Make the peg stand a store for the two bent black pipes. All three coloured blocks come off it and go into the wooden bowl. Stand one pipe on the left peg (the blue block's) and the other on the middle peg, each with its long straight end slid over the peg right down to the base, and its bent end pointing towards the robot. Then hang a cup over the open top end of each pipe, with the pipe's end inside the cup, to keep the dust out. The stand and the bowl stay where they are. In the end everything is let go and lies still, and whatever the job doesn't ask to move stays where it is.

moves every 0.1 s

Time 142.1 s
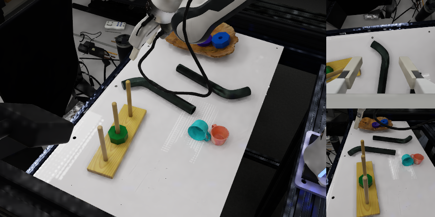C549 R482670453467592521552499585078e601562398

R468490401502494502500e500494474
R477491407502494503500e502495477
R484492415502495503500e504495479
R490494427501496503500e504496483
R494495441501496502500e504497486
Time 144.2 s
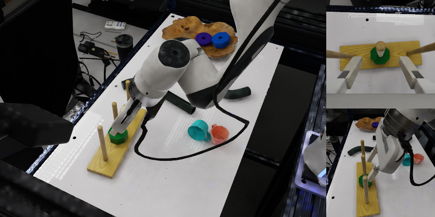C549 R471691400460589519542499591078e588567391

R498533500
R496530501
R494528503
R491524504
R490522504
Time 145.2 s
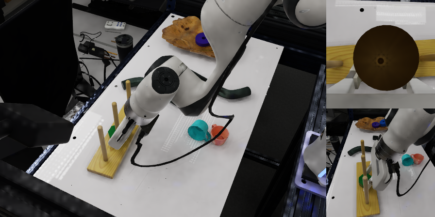C549 R466712402459589520542499591058e572579394

R501500500500500500460
R501500500500500500460
R501500500500500500460
R500488500
R501478500
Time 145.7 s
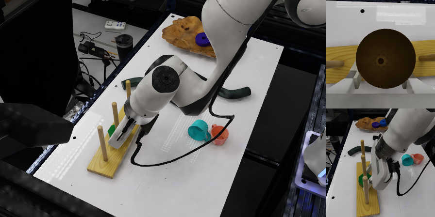C549 R465709402459589520542499591058e574578393

R502467500
R504466499
R503466499
R503466499
R503466499
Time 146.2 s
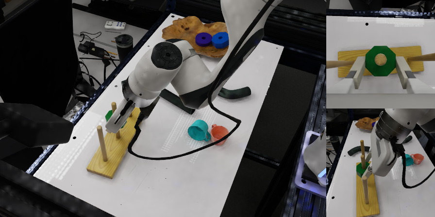C549 R466693401459589520542499591058e584569393

R503466499
R503466499
R502466500
R502466499
R503465499
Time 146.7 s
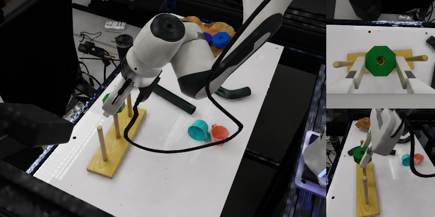C549 R467673401459589520542499591058e595562389

R503467499
R503468500
R501482500
R500495499
R500504499
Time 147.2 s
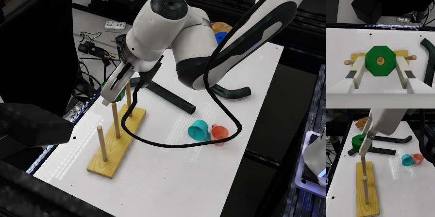C549 R468662401459589520542499591058e601560386

R499502500
hold
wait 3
R498503531499506500490e495503509
R502513614497521501490e486510531
R502513603498517501490e486509529
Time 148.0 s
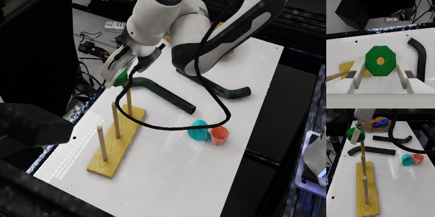C549 R469664418462590523554501584058e600560390

R522526660499524501490e483518548
R570538706498539501490e490525561
R565527682502529499490e496520552
R591539668502526500490e500527557
R606538630500531498490e504525543
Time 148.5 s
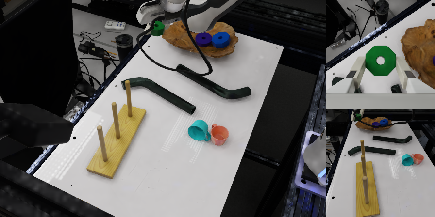C549 R505682509480590539591503541058e596571417

R598519619503521496490e510517535
R558518565503508499490e507515526
R495507493498503500490e494502499
R506495504500503498490
R508498507
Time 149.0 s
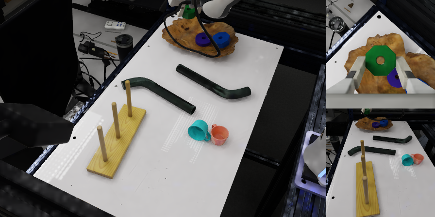C549 R529686535489589544597499526058e600576427

R500504498
R497501498
hold
hold
hold
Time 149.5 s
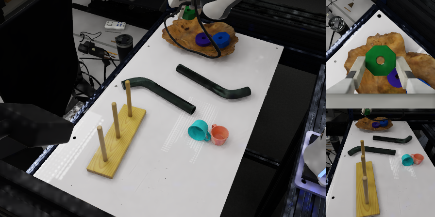C549 R529687535489589544596499526058e600577427

hold
hold
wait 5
R500509500
R500518500
R499525501
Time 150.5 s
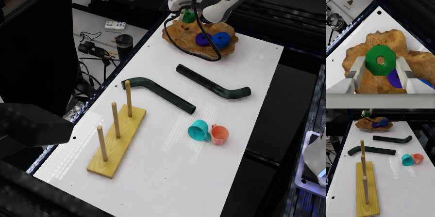C549 R529692534489589544596499527058e598578428

R499525501
R500524502
R499525501
R499520502
R499514502
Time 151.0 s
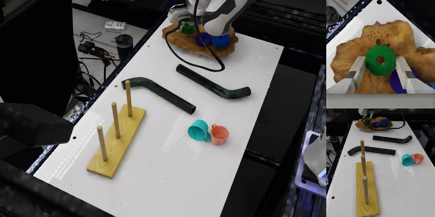C549 R529705534489589544596499527058e594584432

R500505501500500500516
R500501501500500500516
R500499501500500500514
hold
hold
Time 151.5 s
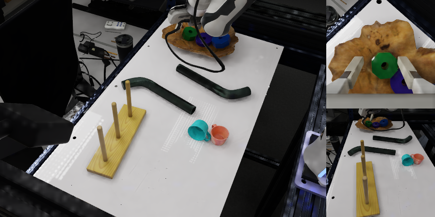C549 R529705535489589544596499526073e594585432

hold
hold
R500492500500500500484
R500484500500500500484
R500476499500500500492
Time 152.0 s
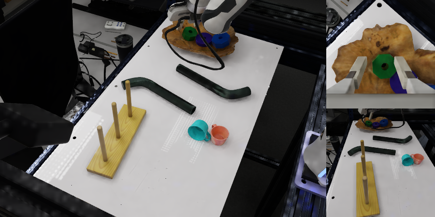C549 R528701535489589544596499527058e595583432

R501475498
R500486498
R501496499
R500503498
hold
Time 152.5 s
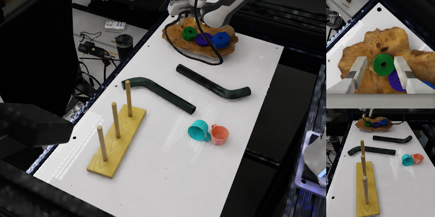C549 R529696535489589544596499527058e597580429

hold
R500500496500499500500e499498497
R500500484499497499500e500493492
R500500467497493498500e502486484
R502499450496490497500e505479476
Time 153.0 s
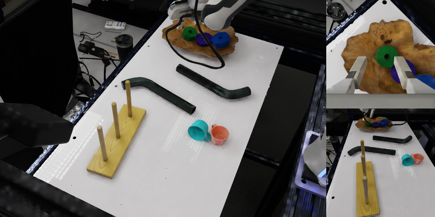C549 R528696526488591541594498534058e598577425

R507500438495488497500e508474470
R513501430495487497500e511473465
R518502425494485497500e515473462
R523503421494485497500e518474460
R528504421495485497500e522476460
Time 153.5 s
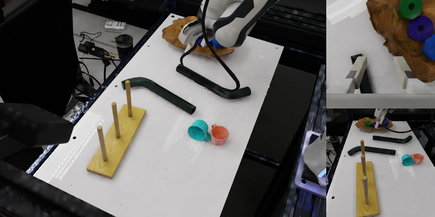C549 R535698488485595527582497557058e604564408

R532506425496486498500e524479462
R535507432497487498500e525483466
R534507441497489498500e524487470
R530506451498491498500e521490475
R523505464498493499500e517494482
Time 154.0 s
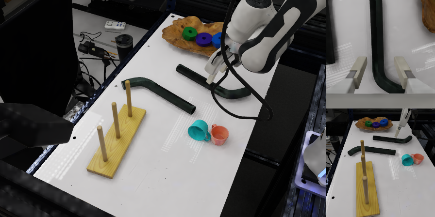C549 R551701457484597519568497573058e615557393

R514503479499496500500e510497490
R504501493e503499496
hold
hold
hold
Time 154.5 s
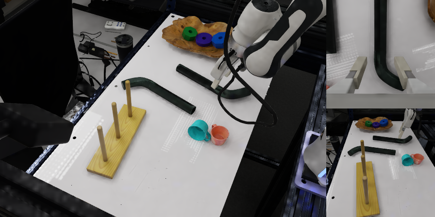C549 R553702453483597518566498575058e617556390

hold
R499508500
R499515501
R498521502
R498521503
R497520503
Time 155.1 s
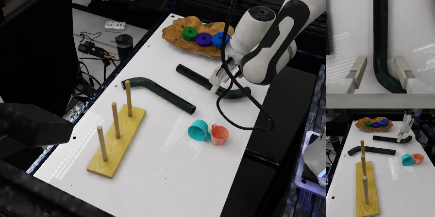C549 R553710454484597518566498575058e609559397

R498520503
R498517503
R499513502
R499505501501500500460
R499501501500500500460
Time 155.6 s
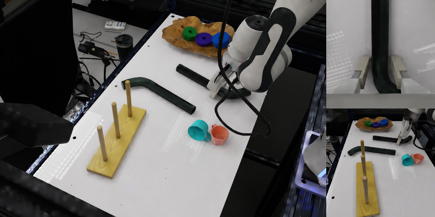C549 R552717454484597518566497575039e603563403

R499499500500500500460
R501499501500500500466
R501499500500499500466
R500499500500500500466
R501489501
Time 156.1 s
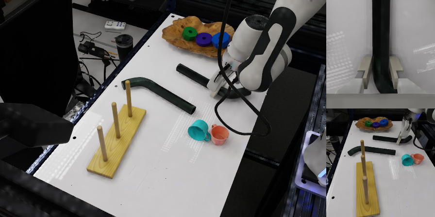C549 R552716455484597518566498575034e603562403

R500479500
R500469499
R501467498
R501467499
R501467500
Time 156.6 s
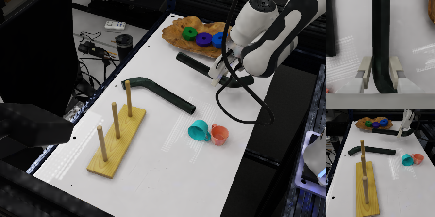C549 R552702455483597518566498575034e615556392

R501467500
R501467500
R501468500
R500469501
R500482501
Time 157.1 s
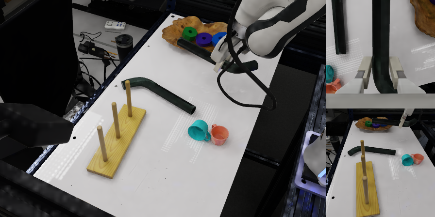C549 R552685455483597518566498575034e630554379

R500495501
R500503500
hold
hold
hold
R500489501
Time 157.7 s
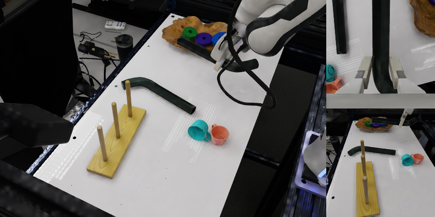C549 R551684455483597518566498575034e632554378

R500479500
R501468500
R501466499
R501466499
R501467499
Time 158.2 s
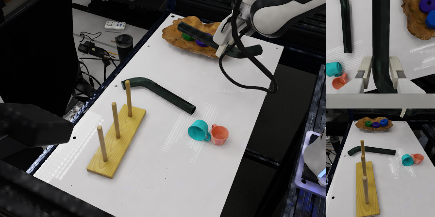C549 R552668455483597518566497575034e641556370

R501467499
R500467499
R500466499
R500466499
R500467499
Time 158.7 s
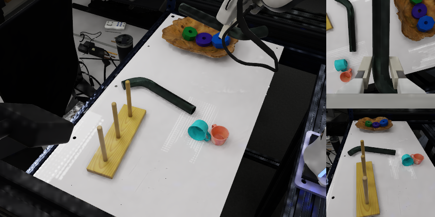C549 R552650455483597518566497575034e648558364

R499468499
R499482498
R499495498
R499504498
R498501500
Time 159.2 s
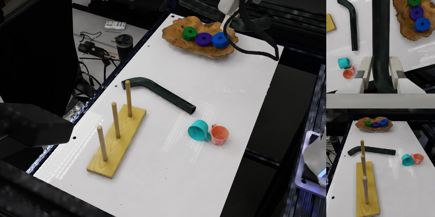C549 R552644455484597518566497575034e650559362

hold
hold
hold
hold
R498500499499501501490e499500500
R492500496496504502490e495498505
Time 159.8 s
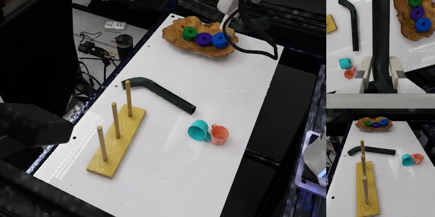C549 R551644455483597517567498575034e649559362

R483499492491508502490e489495512
R472497486486512502490e481492519
R461495480481515503490e474491524
R453494474477517503490e470492527
R446493468474518502490e465493529
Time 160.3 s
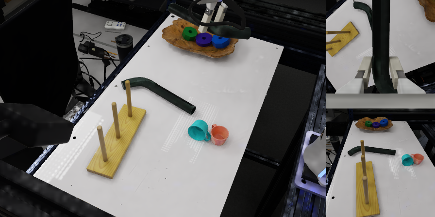C549 R536643446479598495582521554034e640555372

R439490461471519501490e460496530
R434487454469519499490e456499530
R430484448467517497490e453503529
R428480444466515495490e450507527
R429477442466513494490e449511524
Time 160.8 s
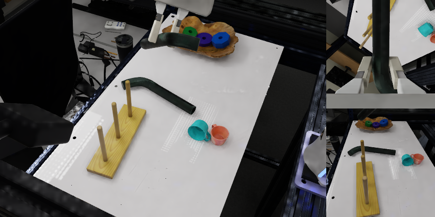C549 R497635419471579446593536502034e614556388

R434474440467510492490e450514520
R438472440468507491490e452517517
R444471443469505490490e453520513
R452471450472503490490e458521511
R462472455476500491490e463521507
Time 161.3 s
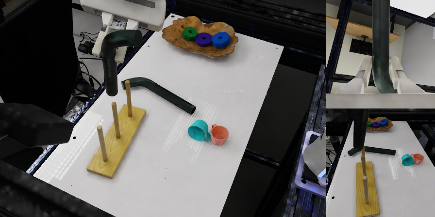C549 R468621389473543414596514477034e592565396

R469475460480499492490e469519504
R477480469483498493490e474517503
R485486480488498494490e481513502
R492491490493498496490e489508501
R497497496e496502499
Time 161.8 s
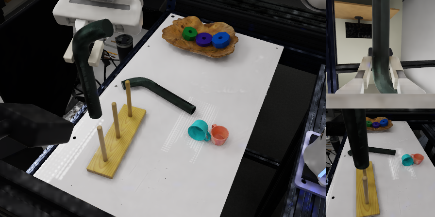C549 R458614377479524405598500478034e581572397

hold
hold
hold
hold
R501508500
